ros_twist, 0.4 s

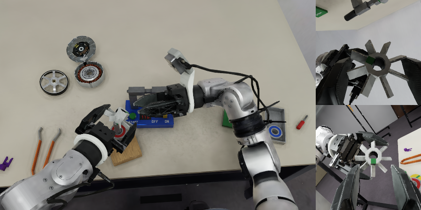R 312 1 241, -2 100 8, 80 7 -60, 41. L 303 48 234, 72 -56 -41, 69 67 28, 61. Camera 60 31 687, 48 -12 -87, -25 -97 0

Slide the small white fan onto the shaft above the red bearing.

right_twist: {linear: {x: 0.000, y: 0.000, z: 0.000}, angular: {x: 0.00, y: 0.00, z: 0.00}}
right_gripper: {position: 0.042}
left_twist: {linear: {x: 0.001, y: 0.000, z: 0.002}, angular: {x: 0.00, y: 0.00, z: 0.00}}
left_gripper: {position: 0.020}
